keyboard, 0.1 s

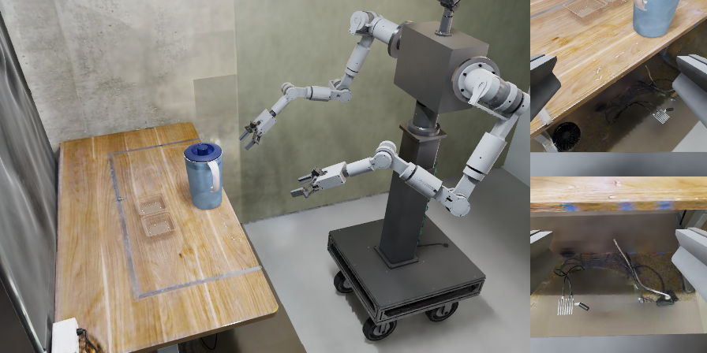R -109 1175 2001, -69 68 -25, -33 0 94, 74. L 115 1008 1401, -79 54 30, 37 1 93, 74. Base. Camera 1288, 0 56 83, 100 0 0

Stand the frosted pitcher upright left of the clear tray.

B 1 1 -0.3
